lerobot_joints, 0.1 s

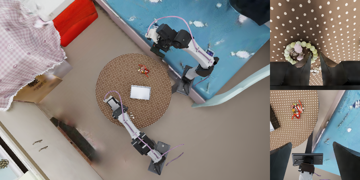R joints -11 85 110 -86 -6 -10, 279 -354 307, 48 2 -88, 1 -100 -1, 87. L joints -29 127 98 -50 5 -12, 367 79 17, 12 -17 -98, -32 -94 13, 19. Camera 272 69 1405, 5 -11 -99, -93 -36 -1
{"right_j1.pos": -11.1, "right_j2.pos": 85.4, "right_j3.pos": 110.0, "right_j4.pos": -86.2, "right_j5.pos": -6.1, "right_j6.pos": -9.8, "right_grip.pos": 100, "left_j1.pos": -29.5, "left_j2.pos": 127.2, "left_j3.pos": 97.8, "left_j4.pos": -49.9, "left_j5.pos": 5.1, "left_j6.pos": -11.8, "left_grip.pos": 21}

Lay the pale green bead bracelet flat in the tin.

{"right_j1.pos": -11.1, "right_j2.pos": 85.4, "right_j3.pos": 110.0, "right_j4.pos": -86.2, "right_j5.pos": -6.1, "right_j6.pos": -9.8, "right_grip.pos": 100, "left_j1.pos": -29.5, "left_j2.pos": 127.2, "left_j3.pos": 97.8, "left_j4.pos": -49.9, "left_j5.pos": 5.1, "left_j6.pos": -11.8, "left_grip.pos": 1}
